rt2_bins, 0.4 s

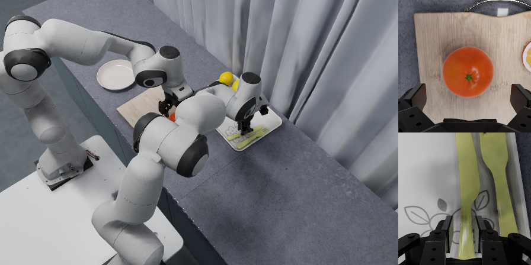R 635 -140 39, 0 0 -100, -29 -96 0, 23. L 448 80 111, 0 0 -100, -100 -1 0, 85. Camera -25 -664 1265, 35 43 -83, 78 -63 0

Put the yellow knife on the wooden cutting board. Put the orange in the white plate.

0 129 127 116 128 128 128 185 129 126 79 128 128 128 0
